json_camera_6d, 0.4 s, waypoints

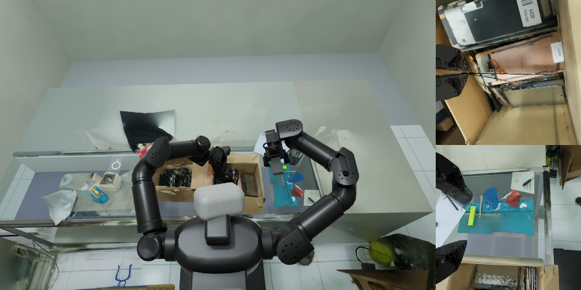R 300 100 1247, 28 47 84, -96 19 22, 68. L 77 240 1303, 35 73 59, 90 -10 -41, 2. Camera 1376, -3 -56 -83
{"right": {"position": [0.300, 0.100, 1.247], "rotation": [0.054, 0.863, -0.501, -0.957, 0.188, 0.220], "gripper": 0.068}, "left": {"position": [0.077, 0.240, 1.303], "rotation": [0.246, -0.675, 0.696, 0.905, -0.097, -0.414], "gripper": 0.002}}

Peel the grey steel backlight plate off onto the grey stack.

{"right": {"position": [0.299, 0.101, 1.248], "rotation": [0.053, 0.864, -0.501, -0.957, 0.187, 0.220], "gripper": 0.067}, "left": {"position": [0.077, 0.240, 1.305], "rotation": [0.245, -0.675, 0.697, 0.905, -0.098, -0.413], "gripper": 0.000}}
